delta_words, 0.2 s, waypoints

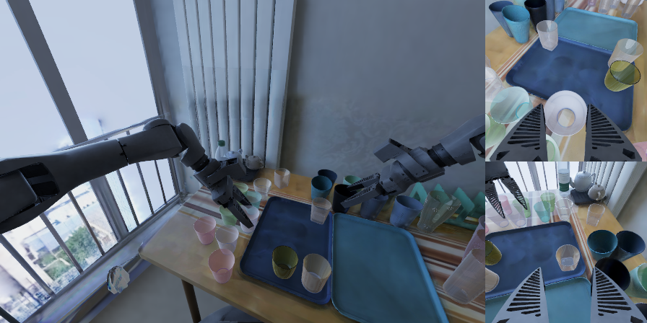R 351 422 505, -51 79 35, 57 1 82, 89. L 19 489 489, 57 82 0, 0 -1 -100, 79. Base. Camera 580, 0 50 87, 100 0 0

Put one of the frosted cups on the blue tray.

R right 0 tipaway 0 open 1 L right 24 up 18 away 5 ccw 2 close 6 B500500500
